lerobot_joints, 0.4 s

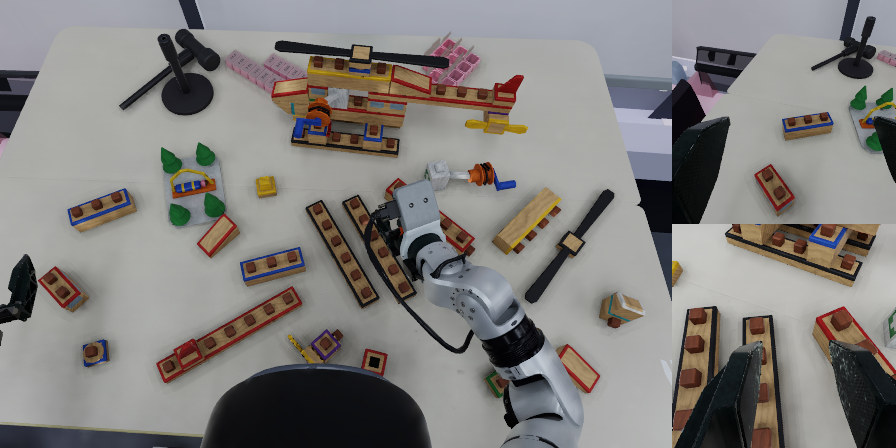R joints -35 -35 21 -15 61 52 -27, 368 -85 84, 79 33 -51, 37 -93 -1, 38. L joints 15 46 78 -36 -68 71 -4, 217 376 227, 94 23 -26, 24 -97 0, 82. Camera 63 -5 700, 42 1 -91, 1 -100 0
{"right_j1.pos": -35.2, "right_j2.pos": -35.0, "right_j3.pos": 20.7, "right_j4.pos": -14.8, "right_j5.pos": 60.6, "right_j6.pos": 51.7, "right_j7.pos": -26.6, "right_grip.pos": 46, "left_j1.pos": 15.5, "left_j2.pos": 46.2, "left_j3.pos": 77.9, "left_j4.pos": -36.4, "left_j5.pos": -68.4, "left_j6.pos": 71.4, "left_j7.pos": -4.1, "left_grip.pos": 100}

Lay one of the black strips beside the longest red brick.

{"right_j1.pos": -41.4, "right_j2.pos": -30.3, "right_j3.pos": 26.7, "right_j4.pos": -5.3, "right_j5.pos": 54.8, "right_j6.pos": 48.2, "right_j7.pos": -21.1, "right_grip.pos": 45, "left_j1.pos": 15.5, "left_j2.pos": 46.2, "left_j3.pos": 77.9, "left_j4.pos": -36.4, "left_j5.pos": -68.4, "left_j6.pos": 71.4, "left_j7.pos": -4.1, "left_grip.pos": 100}
